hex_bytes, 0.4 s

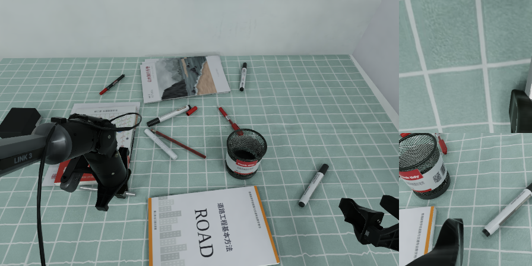R 289 407 170, -26 53 81, 96 23 16, 85. L -183 547 258, 0 100 -2, 13 2 99, 9. Camera 559, 0 78 62, 100 0 0

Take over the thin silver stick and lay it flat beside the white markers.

82B78E82085075A84A2757F97DC791800800800FFF
